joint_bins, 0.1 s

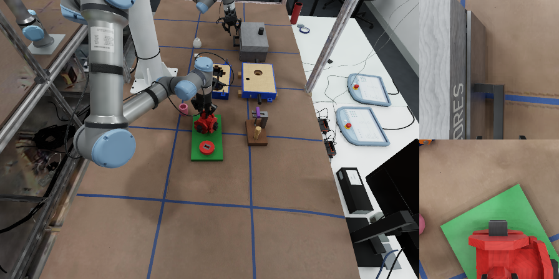R joints 38 -91 121 -83 116 -5, 354 -380 121, 1 0 -100, 92 -40 1, 29. L joints -47 -96 -107 -111 -110 31, 503 420 116, 24 0 -97, -97 -2 -24, 42. Camera 421 -1147 986, -3 58 -82, 100 6 1

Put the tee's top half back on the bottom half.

128 128 127 128 128 128 0 128 128 128 128 128 128 121
